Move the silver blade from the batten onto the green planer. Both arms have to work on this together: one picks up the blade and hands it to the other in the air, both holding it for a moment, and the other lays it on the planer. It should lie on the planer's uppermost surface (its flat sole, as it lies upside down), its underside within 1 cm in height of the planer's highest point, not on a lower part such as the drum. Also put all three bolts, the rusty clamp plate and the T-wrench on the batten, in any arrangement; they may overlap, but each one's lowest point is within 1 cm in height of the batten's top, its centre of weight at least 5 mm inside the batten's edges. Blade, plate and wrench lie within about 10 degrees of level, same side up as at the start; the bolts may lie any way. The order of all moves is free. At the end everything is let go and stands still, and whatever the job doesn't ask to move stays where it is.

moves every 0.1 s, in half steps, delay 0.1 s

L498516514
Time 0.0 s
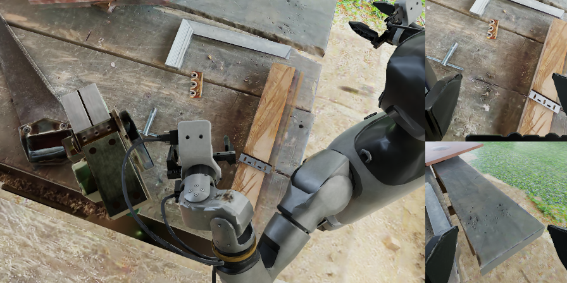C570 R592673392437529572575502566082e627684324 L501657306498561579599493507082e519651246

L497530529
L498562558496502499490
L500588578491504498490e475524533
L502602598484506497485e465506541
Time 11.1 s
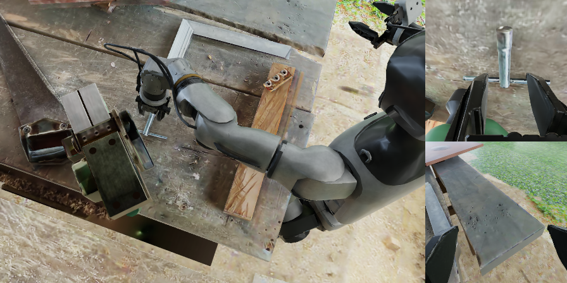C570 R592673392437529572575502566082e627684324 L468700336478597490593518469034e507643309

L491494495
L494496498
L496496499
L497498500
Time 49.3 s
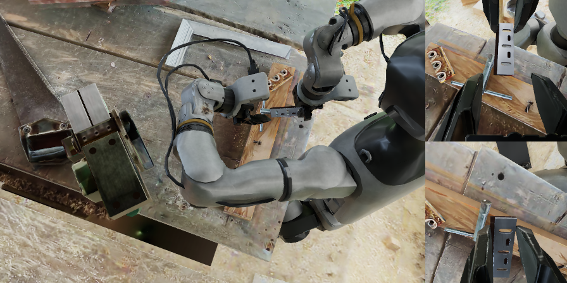C570 R554684333498600504513505401022e585626354 L536677331579560513513504401043e502633282

hold
hold
L509508502500504500500
L519514505500508500500
L529522506502510501500
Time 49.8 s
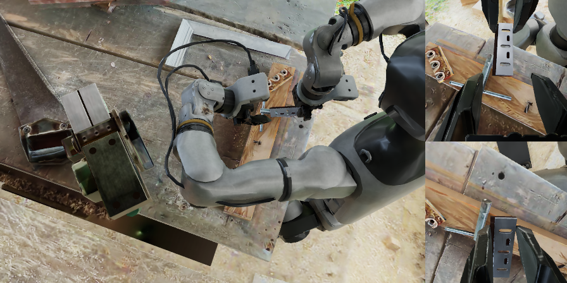C570 R553684333498600505513505401022e585626354 L537678331580559512512503401043e502633283

L532526506502510501500
L529522503502508501500
L523518504
L513510500503502503491
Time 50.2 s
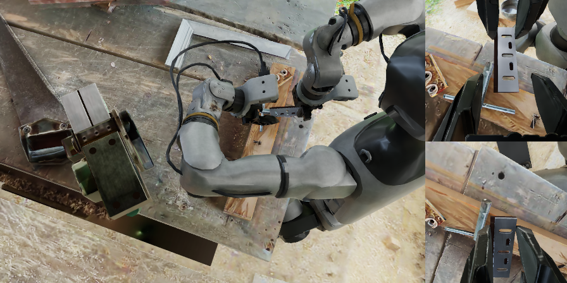C570 R553684333498600505513505401022e585626354 L542682332580559508508503400043e502634287

L506506500500502503491
L501502498500502503461
L500502500500502503465
L502502501502502501479
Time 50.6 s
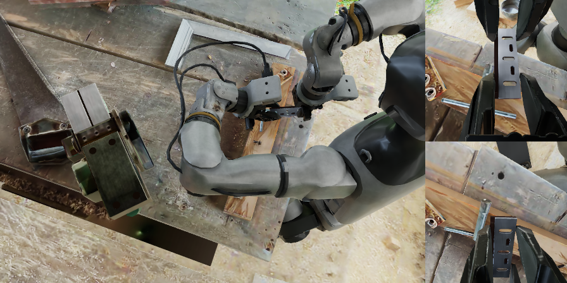C570 R553684333498600504513505401022e585626354 L543682332580559508508503400022e502634287

L500500500502502501479
L501500498502502501479
hold
R500498500500500500519
R500498500500500500519
R507496501500500500515
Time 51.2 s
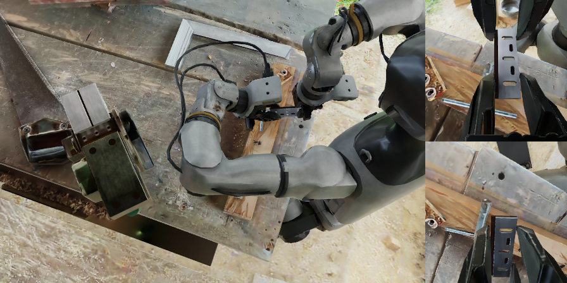C570 R553684333498600505513505401031e585626354 L543683332579560508507504400022e502634287

R514494502
R532488506498502499500 L486492498500492500490
R546484507497506497500 L473488495500486500490
R561484517494520492500 L444476489500474497490
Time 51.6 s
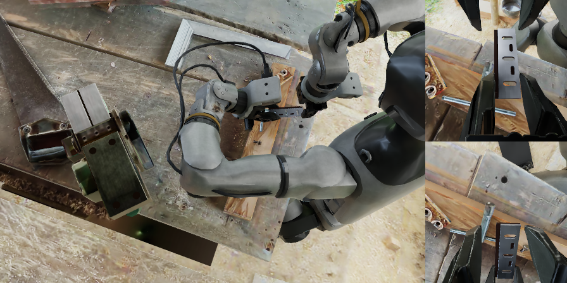C570 R557681335497600505511506401039e590624355 L541682331579561511511505401022e502634284

R569486524492530485500 L422468484500464497490
R571490536488548480500 L395458482500450497490
R573494543486558476500 L382452482500444497490
R573496550485568474500 L375452481500440494490
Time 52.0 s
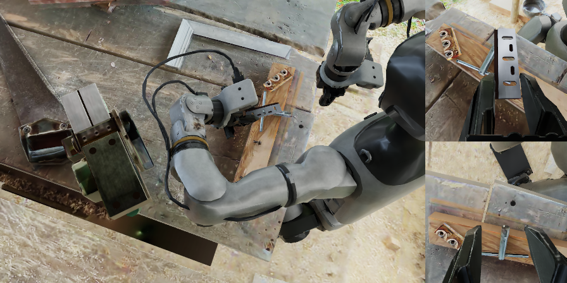C570 R567679341505600502490502401039e599621358 L526676328575560529533505406022e504632274

R571498552485570474500 L371450483500438494490
R571496552485572474500 L372452482501436496490
R570496551483572473500 L370452480501434496490
R561496546485566477500 L376458474501434496490
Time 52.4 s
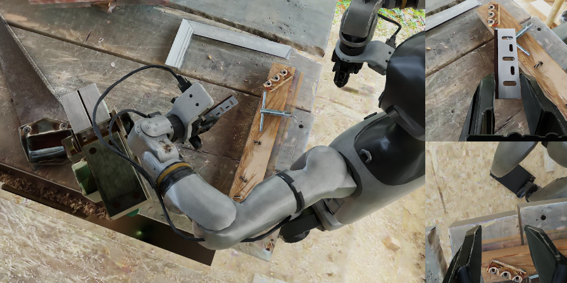C570 R580678351518598490449501414039e608618358 L504668324560559554565503424022e507632266

R553496542485560480500 L377460470501434496490
R540496531489544485500 L380466460501434496490
R529498522492532491500 L384472452501432496490
R515498510495518496500 L390480439501432496490
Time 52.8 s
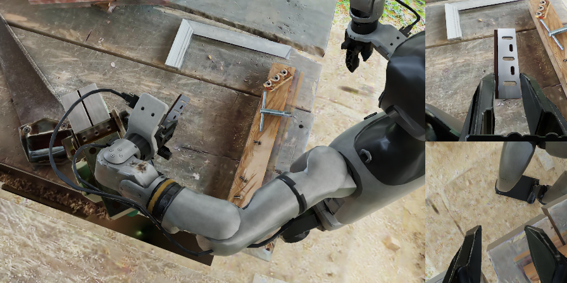C570 R588677358523595478425503434039e612618358 L483662318535558573589502455022e508632264

R507498504497508497500 L396486428501432496490
L403496419501436496490e504490498
L411508410500438497490e500490503
L428506427503450503490
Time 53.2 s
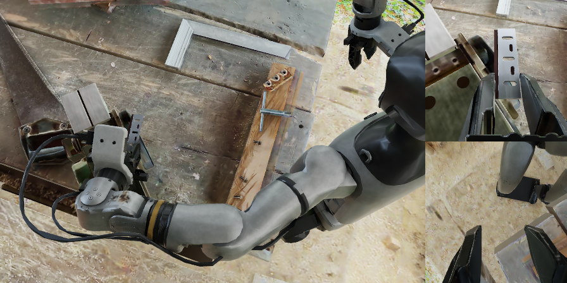C570 R590677359524594476422504438039e612618358 L466663304507560580600498493022e509632262

Re491490495 L443498450510462506490
Re491490495 L466512463503476503490
R504502501 L479524472497486500490
R506504502 L490522481497492500490
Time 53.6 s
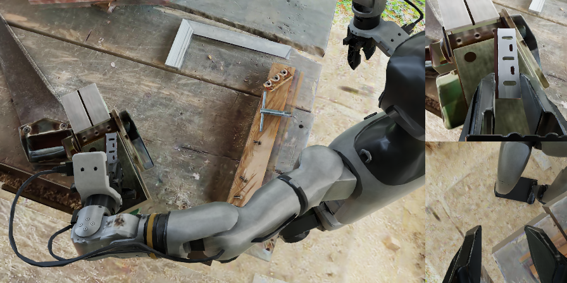C570 R589677359523594475421503438039e611617357 L458664297491557582599499512022e508632263

L492518485497494500490
L494510485497494500517
L495508488497496500517
L495504488497496500514
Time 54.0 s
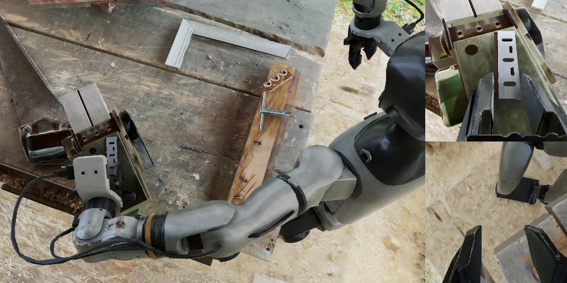C570 R590677359524594475421503439039e611617357 L458666297490556582599499513029e508632264

L496504486496494502500
L496504486494496500500
L496506489
L495504491
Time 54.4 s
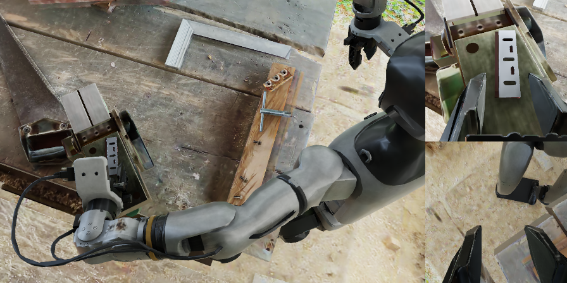C570 R590677359524594475421503439039e611617357 L457666296489557582599500513038e508632263

L498502493
L500500497
L500502497
L500498497
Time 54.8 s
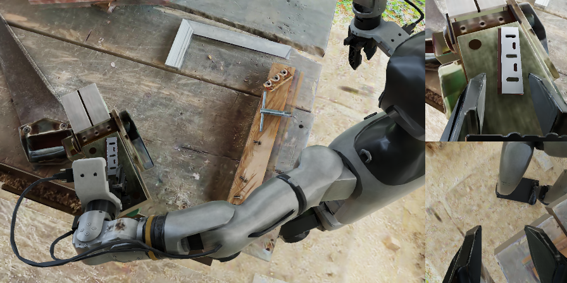C570 R590677359524594475421503439039e611617357 L457666295489558581599499514038e508632264

L498492499
L500484500
L500474500
L500468500
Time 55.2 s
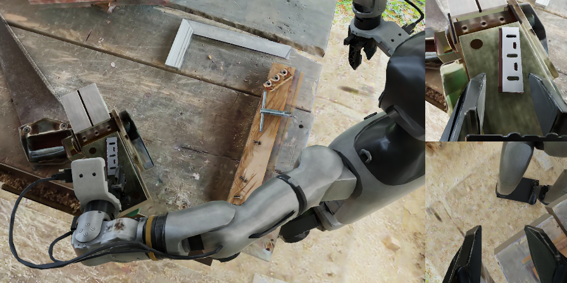C570 R590677359524594475421503439039e611617357 L457665295488558580599499515038e508632264

L499466502
L499472502
L499476502
L500484500
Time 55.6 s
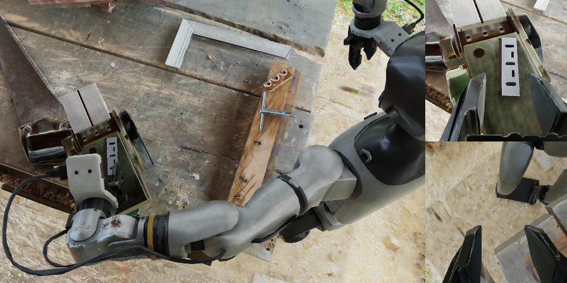C570 R590677359524594475421503439039e611617357 L457660295488558580599499515038e508631263

L500490500
L500496503
L500496503
L500496503
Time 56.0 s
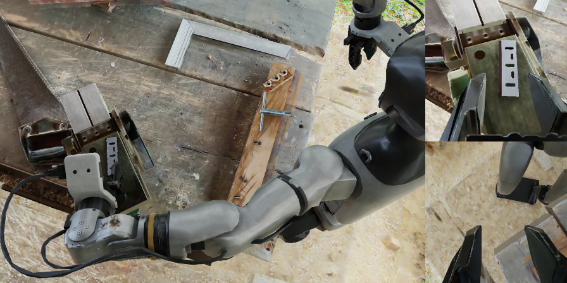C570 R590677359524594475421503439039e611617357 L457659295488558580599499515038e508631263

L500496503
hold
hold
hold
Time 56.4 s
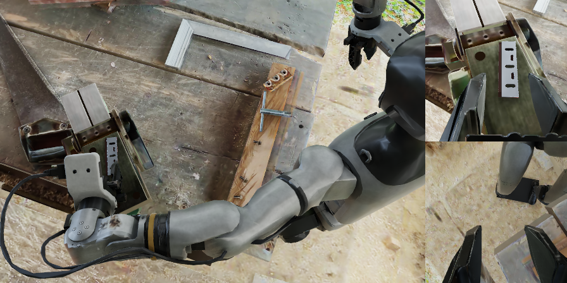C570 R590677359524594475421503439039e611617357 L457659295488558581599500515038e508631263

hold
hold
hold
hold
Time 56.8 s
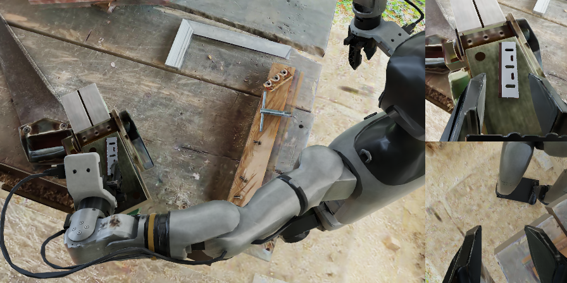C570 R590677359524594475421503439039e611617357 L457659295488558581599500515038e508631263

hold
hold
hold
hold
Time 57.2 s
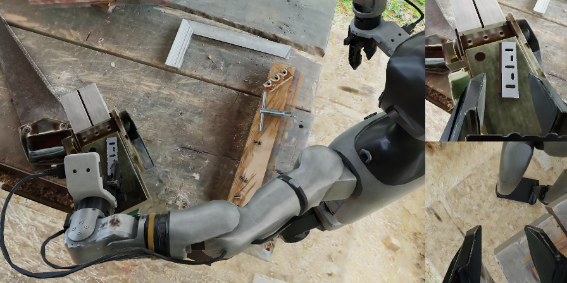C570 R590677359524594475421503439039e611617357 L457659295488558581599500515038e508631263

hold
hold
hold
hold
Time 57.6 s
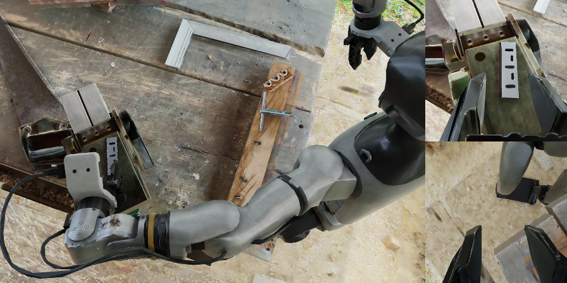C570 R590677359524594475421503439039e611617357 L457659295488558581599500515038e508631263

done
